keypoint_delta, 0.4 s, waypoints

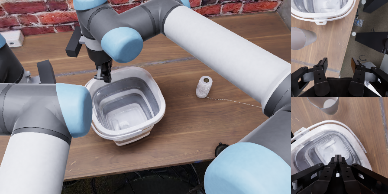R -120 624 483, 1 100 0, 16 0 99, 1. L -256 557 288, 3 100 2, 37 0 -93, 50. Camera 875, 0 84 55, 100 0 0

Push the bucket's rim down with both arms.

R604502553490501509505501493 L565538524453501492543499506
